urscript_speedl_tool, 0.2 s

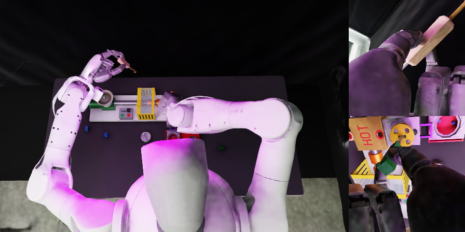R -6 1078 432, 27 91 33, 65 8 -75, 12, tips -45 -84 196, -44 -103 196, -28 -77 98, -6 -78 91, 12 -85 82. L -187 885 541, 98 12 17, -17 -1 99, 12, tips -43 87 192, -44 108 193, -26 79 99, -6 81 93, 13 87 83. Camera 1262, 0 94 35, 100 0 0

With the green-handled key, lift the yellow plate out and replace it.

speedl(in_tool([0.005, -0.010, 0.007, -0.04, 0.00, 0.07]), a=5) # right
rq_move(255) # right
set_thumb([0.000, 0.000, 0.000]) # right
set_index([0.000, 0.000, 0.000]) # right
set_middle([0.000, 0.000, 0.000]) # right
set_ring([0.000, 0.000, 0.000]) # right
set_little([0.000, 0.000, 0.000]) # right
speedl(in_tool([0.000, 0.000, 0.000, 0.00, 0.00, 0.00]), a=5) # left
rq_move(255) # left
set_thumb([0.000, 0.000, 0.000]) # left
set_index([0.000, 0.000, 0.000]) # left
set_middle([0.000, 0.000, 0.000]) # left
set_ring([0.000, 0.000, 0.000]) # left
set_little([0.000, 0.000, 0.000]) # left
